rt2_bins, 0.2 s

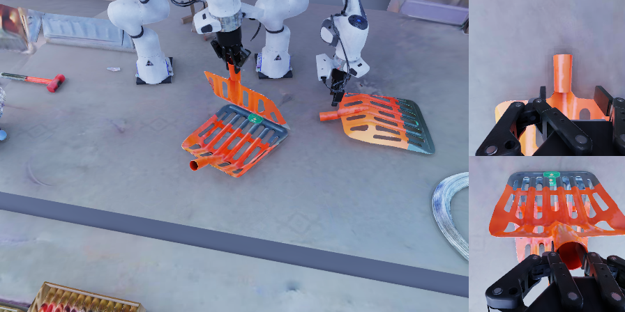R 493 55 389, -14 11 -98, 64 76 -1, 29. L 373 485 124, 0 0 -100, -98 18 0, 66. Camera 1358 -15 1011, -63 5 -78, 8 100 0

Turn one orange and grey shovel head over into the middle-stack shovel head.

0 139 118 119 131 132 128 255 128 128 128 128 128 128 63
